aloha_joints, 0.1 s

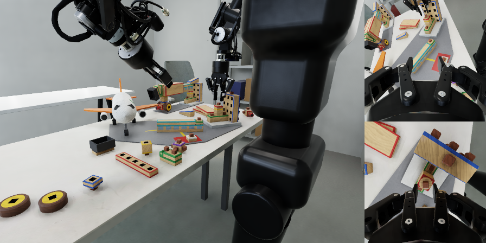R joints 118 -11 -69 92 90 -9 -25, 330 -220 125, 0 0 -100, -100 4 0, 32. L joints -91 59 34 -97 125 27 -28, 318 142 234, 14 -81 -57, -92 10 -37, 50. Camera -131 587 296, 62 -73 -29, -77 -64 0
[-1.593, 1.022, 0.586, -1.692, 2.179, 0.471, -0.481, 0.57, 2.053, -0.187, -1.203, 1.613, 1.563, -0.152, -0.441, 0.37]

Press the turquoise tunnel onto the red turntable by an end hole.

[-1.593, 1.022, 0.586, -1.692, 2.179, 0.471, -0.481, 0.59, 2.026, -0.180, -1.201, 1.600, 1.563, -0.148, -0.425, 0.37]
